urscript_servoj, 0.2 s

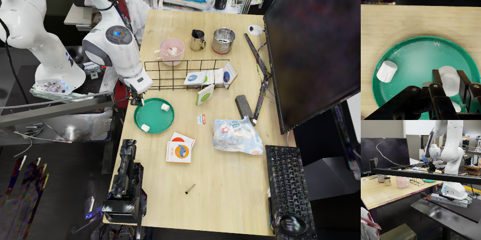R joints 4 1 -31 -160 4 162 -24, 336 -175 93, 0 0 -100, 13 99 0, 23. Camera 468 -647 822, 4 45 -89, 100 -7 1
servoj([0.0685, 0.0210, -0.5351, -2.7937, 0.0632, 2.8216, -0.4124])
rq_move(187)

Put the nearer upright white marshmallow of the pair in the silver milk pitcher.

servoj([0.0754, -0.0055, -0.5343, -2.7884, 0.0150, 2.7936, -0.3602])
rq_move(186)
